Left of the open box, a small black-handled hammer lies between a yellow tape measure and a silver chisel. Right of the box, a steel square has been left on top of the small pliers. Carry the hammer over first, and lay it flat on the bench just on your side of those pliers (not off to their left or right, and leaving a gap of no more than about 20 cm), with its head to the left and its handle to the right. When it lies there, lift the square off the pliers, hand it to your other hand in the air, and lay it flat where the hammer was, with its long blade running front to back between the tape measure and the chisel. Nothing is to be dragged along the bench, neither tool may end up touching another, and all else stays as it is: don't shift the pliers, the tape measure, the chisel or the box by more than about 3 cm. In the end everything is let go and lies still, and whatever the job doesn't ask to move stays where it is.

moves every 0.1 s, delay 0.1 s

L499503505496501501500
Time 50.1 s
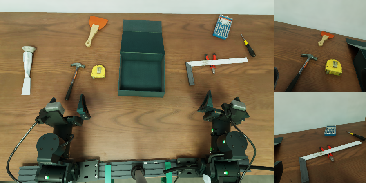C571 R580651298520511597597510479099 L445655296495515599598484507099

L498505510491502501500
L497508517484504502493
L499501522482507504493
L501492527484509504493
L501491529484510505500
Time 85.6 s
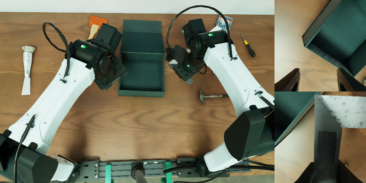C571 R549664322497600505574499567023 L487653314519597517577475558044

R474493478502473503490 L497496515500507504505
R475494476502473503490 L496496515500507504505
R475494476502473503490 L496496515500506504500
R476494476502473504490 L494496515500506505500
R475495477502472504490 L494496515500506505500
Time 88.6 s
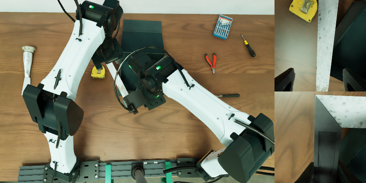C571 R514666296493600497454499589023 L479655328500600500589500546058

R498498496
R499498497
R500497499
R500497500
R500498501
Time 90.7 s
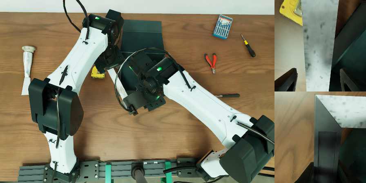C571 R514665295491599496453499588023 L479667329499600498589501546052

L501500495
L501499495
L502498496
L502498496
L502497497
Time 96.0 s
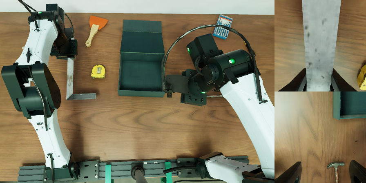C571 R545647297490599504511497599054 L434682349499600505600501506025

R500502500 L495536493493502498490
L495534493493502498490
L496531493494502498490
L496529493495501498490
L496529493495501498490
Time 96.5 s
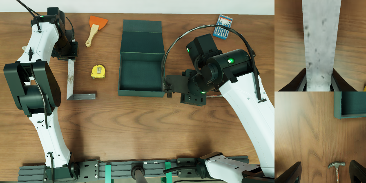C571 R545647296491599503511498599054 L433687349499600504600501505025

L496529493495501498490
L496528493494501498490
L497526492494502498490
L497523492494502498490
L497520493495502498490
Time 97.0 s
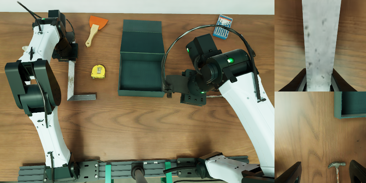C571 R545647296491600503511498599054 L432690350499600504600501506025

L497519493495501498490
L498519493495501498490
L498519493495501498490
L498516494496501499490
L499510496
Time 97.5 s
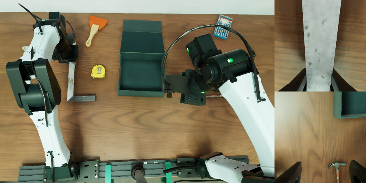C571 R545647296491600503511498599054 L431694349500600501600500505025

L500504498
hold
hold
hold
hold
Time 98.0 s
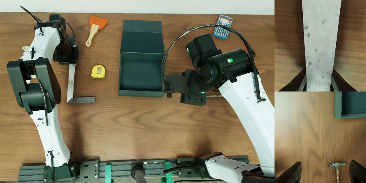C571 R545647296491600503511498599054 L431695348500600500600500504025

hold
L500500500500500500525
L500499500500500500525
L500499500500500500515
hold
hold
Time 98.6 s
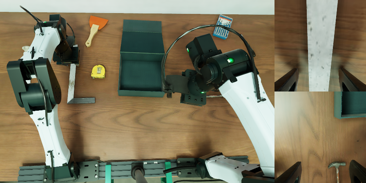C571 R545647296491600503511498599054 L431695348500600500600500504048

hold
L500478498502500500500
L500456495503500500500
L500438486509500500500
L500422485518500501500
L500417478522500502500
L501423475521500502500
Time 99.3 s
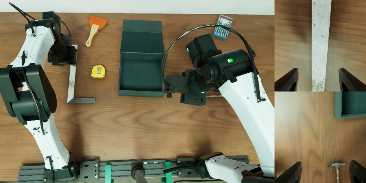C571 R545647296491600503511498599054 L432681341500600505600499505048

L501451482513501501500
L501476492507501500500
L500493498503501500500
L500497499
L500494501
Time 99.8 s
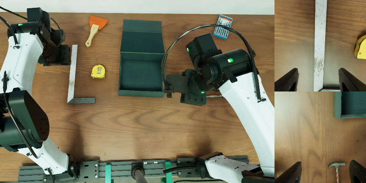C571 R545647296491600503511498599054 L432667335500598518600500504048

L500493501
L500493501
L500494500
L500494501
L500496500
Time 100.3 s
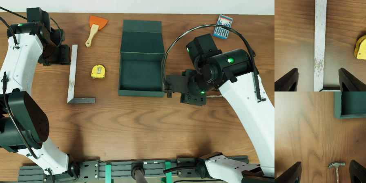C571 R545647296491600503511498599054 L432666336499598520600500504048

hold
hold
hold
hold
hold
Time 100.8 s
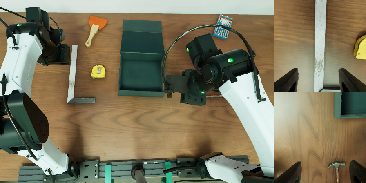C571 R545647296491600503511498599054 L432665336499598520600500504048

hold
hold
hold
hold
hold
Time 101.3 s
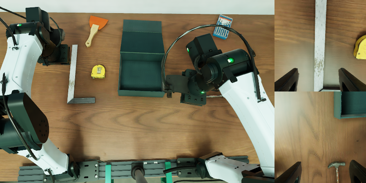C571 R545647296491600503511498599054 L432665336499598520600500504048

hold
hold
hold
hold
hold
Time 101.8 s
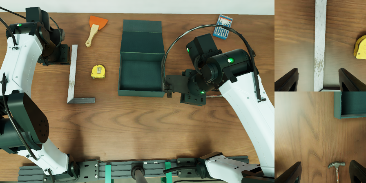C571 R545647296491600503511498599054 L432665336499598520600500504048

done
